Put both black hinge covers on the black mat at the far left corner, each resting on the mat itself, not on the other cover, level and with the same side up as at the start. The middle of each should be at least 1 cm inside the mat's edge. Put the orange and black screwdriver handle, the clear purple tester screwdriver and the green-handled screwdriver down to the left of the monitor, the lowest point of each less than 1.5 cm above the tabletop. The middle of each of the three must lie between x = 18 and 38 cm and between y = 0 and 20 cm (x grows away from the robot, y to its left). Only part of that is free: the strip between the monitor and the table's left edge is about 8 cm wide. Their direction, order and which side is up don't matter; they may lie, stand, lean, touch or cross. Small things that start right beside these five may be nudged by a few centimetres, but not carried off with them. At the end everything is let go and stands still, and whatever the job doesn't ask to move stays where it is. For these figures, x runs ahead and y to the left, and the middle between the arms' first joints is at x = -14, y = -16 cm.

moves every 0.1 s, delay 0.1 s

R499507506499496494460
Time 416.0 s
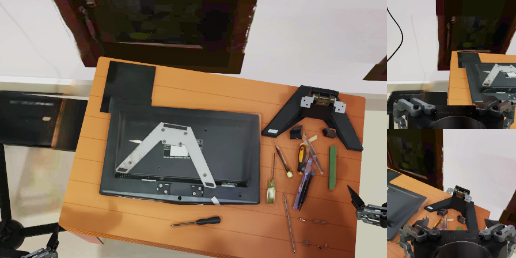C573 R587736299473558576593496536104e594696152 L422738276513559580599496487104e450699134

R498514511497492488460
R496517514496490486460e547494521
R496518515496489485460e549492525
R496520515496489485467
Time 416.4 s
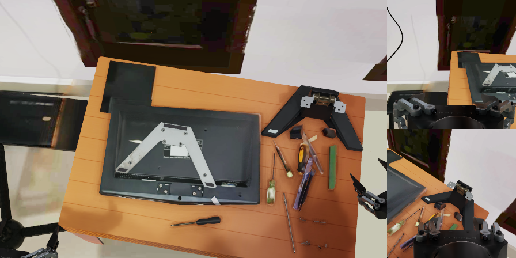C573 R586742303475566571586481547056e606695159 L422738276513559580599496487104e450699134

R497519515496489485480
R497519515496489485493
R497519516496489485500
R496519515496490485500
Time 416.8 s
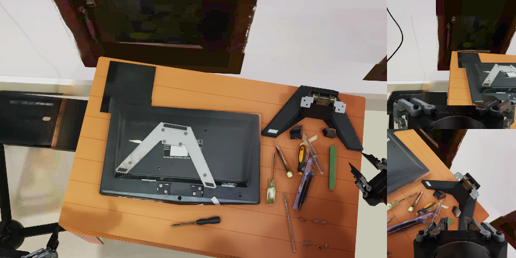C573 R585750310481574564571466561030e622693173 L422738276513559580599496487104e450699134

R497519515497490485500
R496519515496489485500
R497519515496489485500
R495516517496491487500
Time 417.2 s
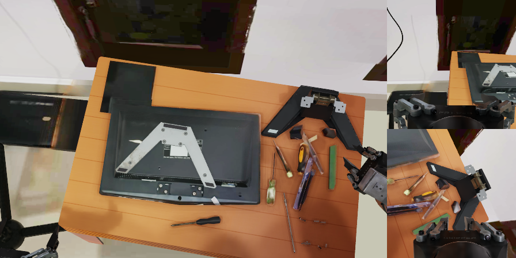C573 R585758315490581558550454573030e629696188 L422738276513559580599496487104e450699134

R495515516496490486500e492524532
R496516514497490485500e500513532
R495516513496490486500
R497516512497493491500
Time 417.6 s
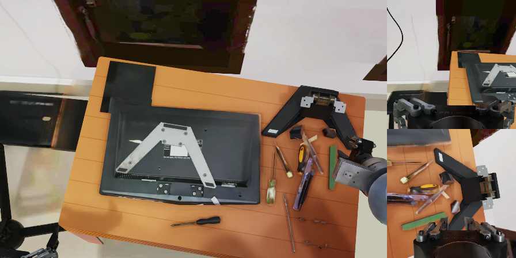C573 R583765321500585553528449581030e624707199 L422738276513559580599496487104e450699134

R499514512500497497500e486516508
R500514508e478521499
R500512506
R501508506500500499500
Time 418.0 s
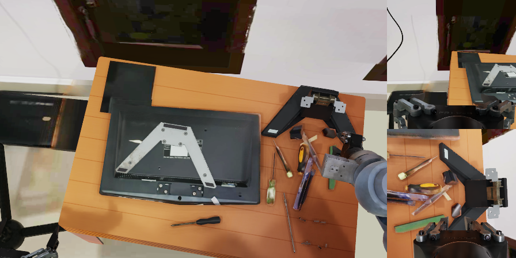C573 R583770325502585552521448583030e621712204 L422738276513559580599496487104e450699134

R500507505e481516500
R499506504e474520497
R499505503
R501504504
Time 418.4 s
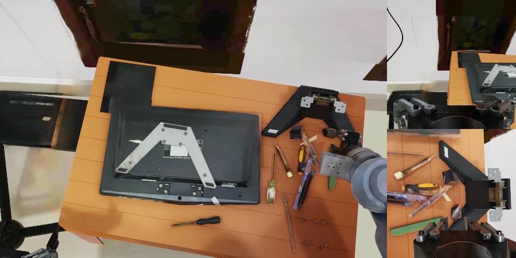C573 R582773327503585552520448583030e614717203 L422738276513559580599496487104e450699134

R501505504e480514501
R500504503e475516499
R499502501
hold
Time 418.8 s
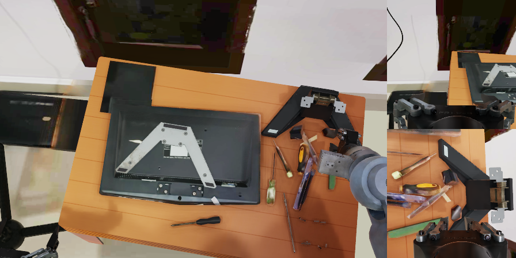C573 R582775328503585552520448583030e608721203 L422738276513559580599496487104e450699134

hold
hold
R500502501499499499500
R500505502499497499500
R499506502500496500500e490506499
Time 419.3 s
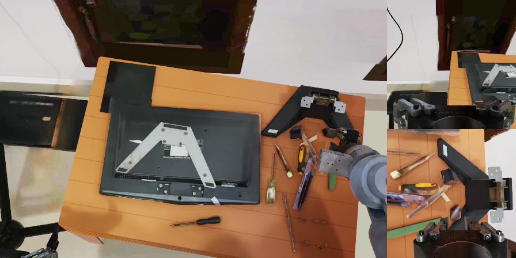C573 R583775328503585552519448584030e607721203 L422738276513559580599496487104e450699134

R500506502e485508498
R500507501
R501506503
R500505504
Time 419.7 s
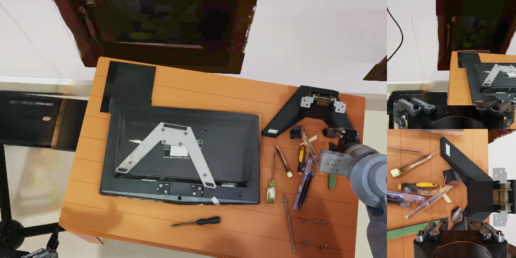C573 R583777329502585552517449584030e604723203 L422738276513559580599496487104e450699134

R499503502e489506501
R499504501e488506500
R500505502
R501505504
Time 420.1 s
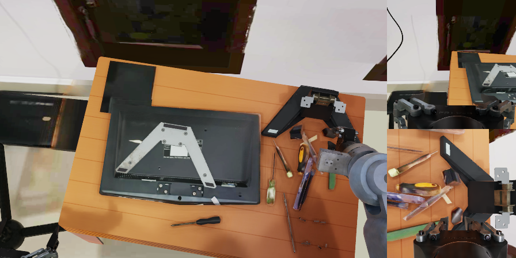C573 R582779330501585552517449584030e601725203 L422738276513559580599496487104e450699134

R500503503
R499503502
R499503501
R499504501e492504501
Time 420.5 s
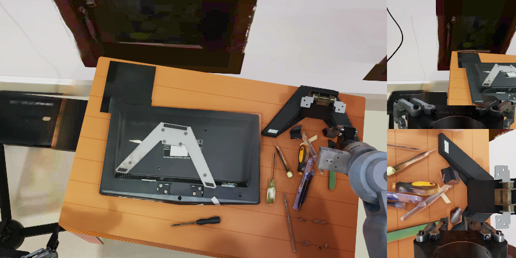C573 R583780331502585552517448584030e601725204 L422738276513559580599496487104e450699134

R498504502e491504501
R499504502
R501503502
R500503502
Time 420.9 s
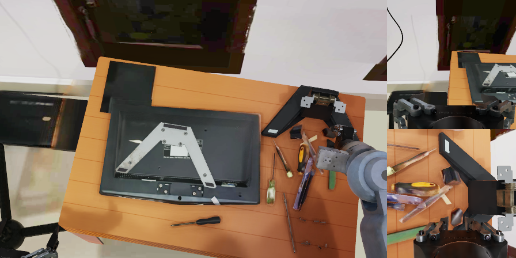C573 R583782332502585552517448584030e599726204 L422738276513559580599496487104e450699134

R499503502
R499504501
R499506501
R499507500
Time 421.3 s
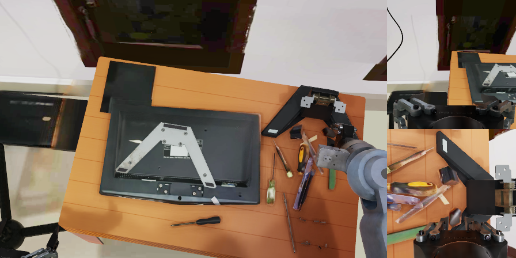C573 R583782334502585553517448584030e598727205 L422738276513559580599496487104e450699134

R500500500500500500500
R500500500
hold
hold
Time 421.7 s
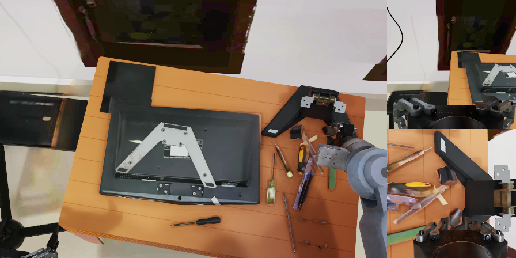C573 R583782334502585553517447583030e598727205 L422738276513559580599496487104e450699134

hold
R500502500
R500504500
R500504499500500500494
R499504498500500500494
R499503498500500500489
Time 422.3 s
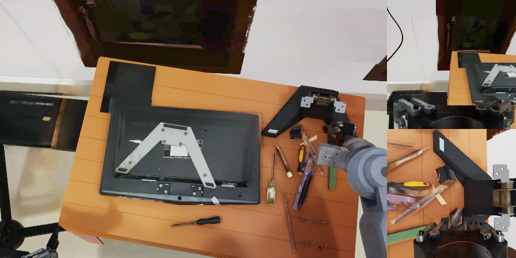C573 R583782335502584554517447583028e598727206 L422738276513559580599496487104e450699134

R499502498499500500492
R499502498499500500494
R499502498500500500494
R499502498500500500494
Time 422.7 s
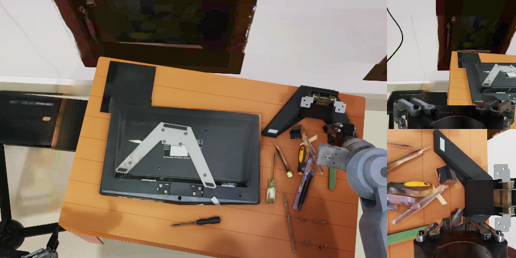C573 R583782335502584554517447583023e598727205 L422738276513559580599496487104e450699134

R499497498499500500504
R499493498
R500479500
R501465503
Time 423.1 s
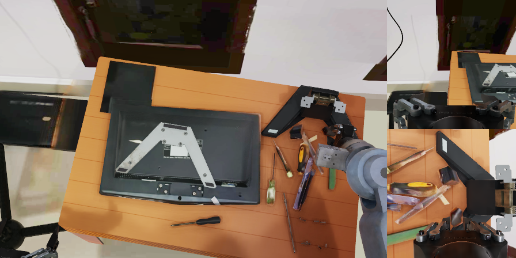C573 R583781333502586552517449584023e598727205 L422738276513559580599496487104e450699134

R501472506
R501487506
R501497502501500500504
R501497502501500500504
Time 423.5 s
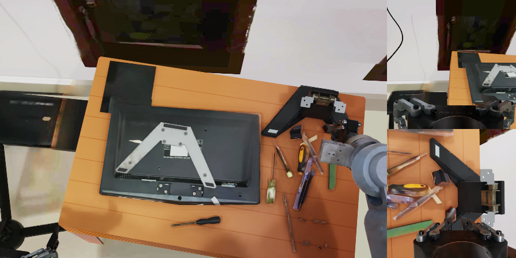C573 R583774334502585553517448584018e600726207 L422738276513559580599496487104e450699134

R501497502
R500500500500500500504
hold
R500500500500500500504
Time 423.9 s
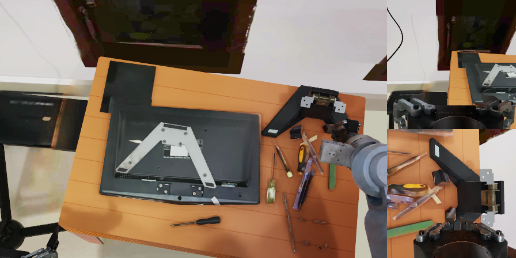C573 R583774334502585553517448584011e600726207 L422738276513559580599496487104e450699134

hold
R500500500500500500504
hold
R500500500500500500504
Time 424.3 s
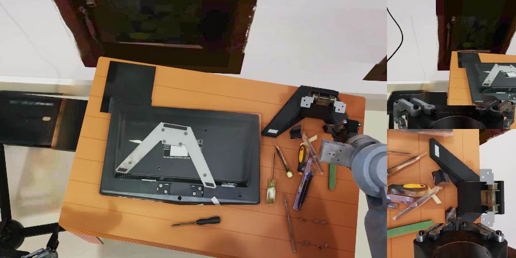C573 R583774334502585553517448584005e600726207 L422738276513559580599496487104e450699134

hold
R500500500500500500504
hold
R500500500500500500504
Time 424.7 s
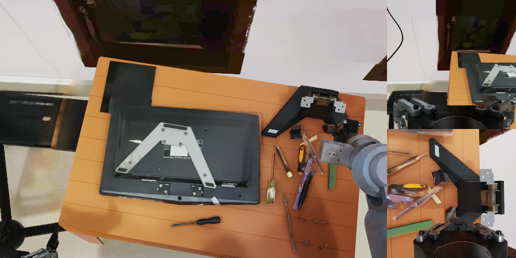C573 R583774334502585553517448584000e600726207 L422738276513559580599496487104e450699134

hold
R500501498496498504530
R499502496493495508530
R505500499492495508522
R504501498491494509507e524489519
R505500501495497505500e520490512
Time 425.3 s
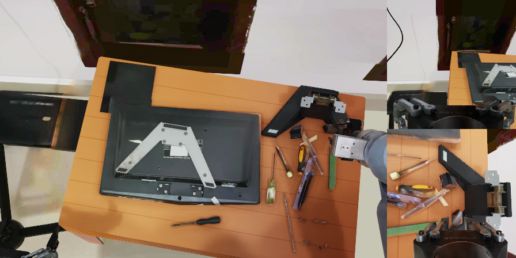C573 R581775331488590542515460590029e603725211 L422738276513559580599496487104e450699134

R507500501
hold
hold
hold
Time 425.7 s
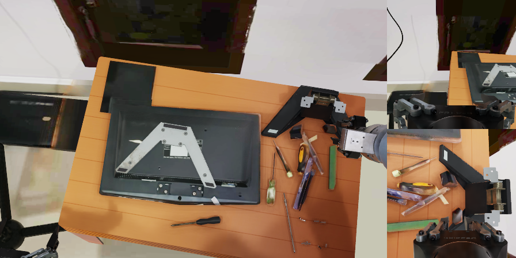C573 R583775331485591539515463592030e608723214 L422738276513559580599496487104e450699134

R499503503
R499507506
R498513507
R498515507e509495505
R498514505e512493504
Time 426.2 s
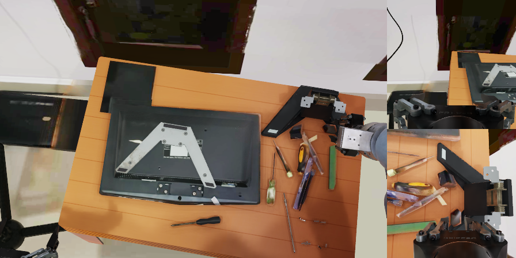C573 R582778334485591540515463591030e607723215 L422738276513559580599496487104e450699134

R501511504
R498507501500500500495
R499504500500500500495
R499502499500500500494
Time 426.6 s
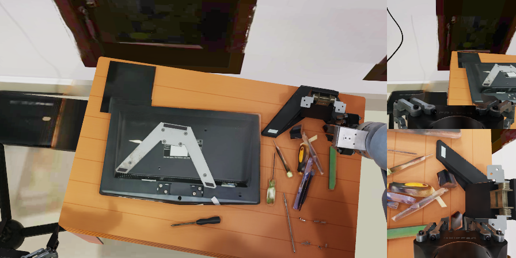C573 R581782335486591539515463592027e610722217 L422738276513559580599496487104e450699134

R499502499500500500494e504497499
R498501498500505500500e501499497
R498501496500511500500
R494500495500515500500
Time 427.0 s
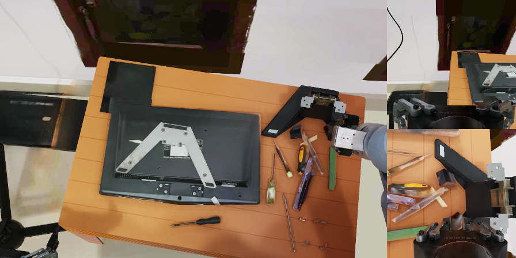C573 R582782335488591540520463590022e609722216 L422738276513559580599496487104e450699134

R493500494500517500500
R492500494500517501500
R493500494500517501500e463517493
R494500495500516501500e457518494
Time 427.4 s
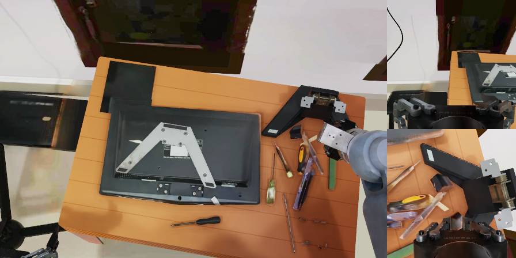C573 R581782333500591542543462582022e602726214 L422738276513559580599496487104e450699134

R492500495500516502500
R496499497500509501508
R495497498500502501508e474507497
R501498499500500500506e483504498
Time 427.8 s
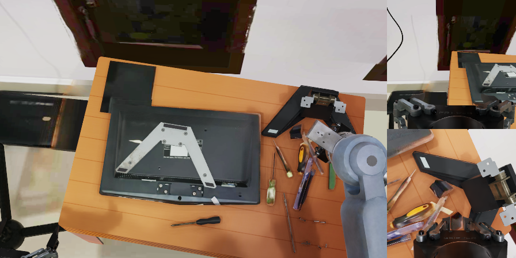C573 R579782331506591541556463574026e587732211 L422738276513559580599496487104e450699134

R498499501
R502499500501498507500
R502500500501496514500
R509502498500496515500
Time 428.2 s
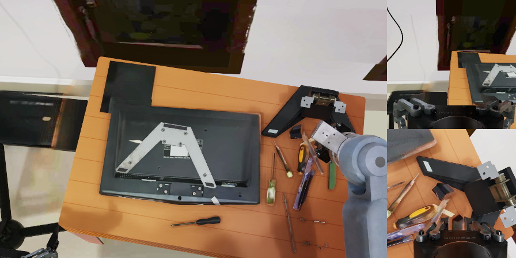C573 R577782331497591542556467576029e583732211 L422738276513559580599496487104e450699134

R508503497500496515500
R508503498500497515500
R507503498499498515500e526492500
R507503499499498516500e531490500
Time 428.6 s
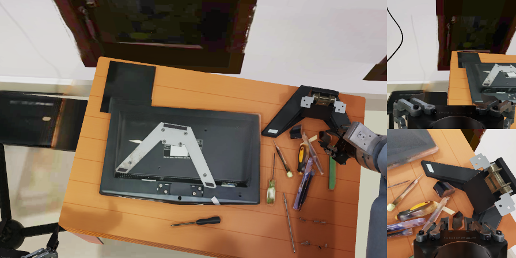C573 R578782330472587541557481580029e586732211 L422738276513559580599496487104e450699134

R508505496499498515500
R505506496499499509500
R505503500e508497499
Re507497498
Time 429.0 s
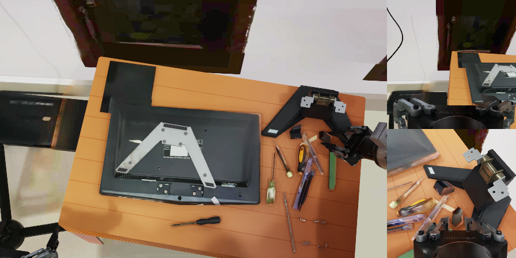C573 R579783330457582538557492582029e593729212 L422738276513559580599496487104e450699134

hold
R500502499
R500501499
hold
